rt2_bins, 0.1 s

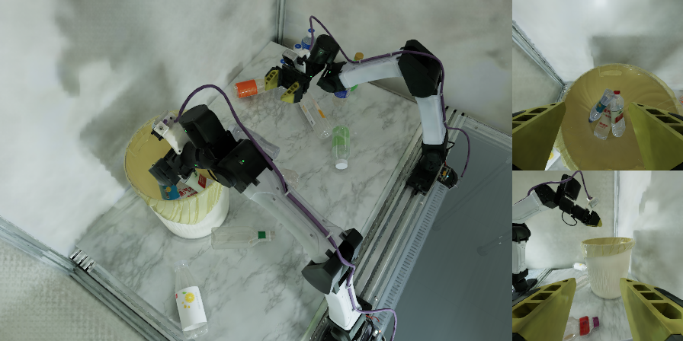R 472 -82 292, 17 98 9, 98 -17 -4, 57. L 535 275 380, 85 10 -52, 10 -99 -3, 81. Camera 128 518 1029, 29 -42 -86, -83 -56 -1

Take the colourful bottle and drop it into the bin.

0 128 128 128 128 128 128 96 129 129 127 128 128 128 33
